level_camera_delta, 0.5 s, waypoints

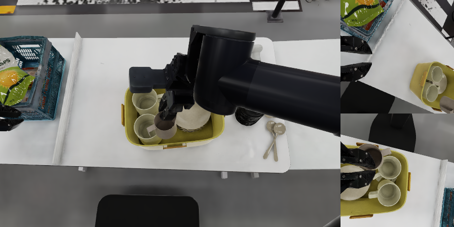R -49 609 229, -34 94 -4, -12 0 99, 7. L -499 603 217, 44 87 24, 47 1 -88, 20. Camera 845, -5 94 35, 100 5 0

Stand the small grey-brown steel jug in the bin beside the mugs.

R513502498500498501493 L500500500500500500499
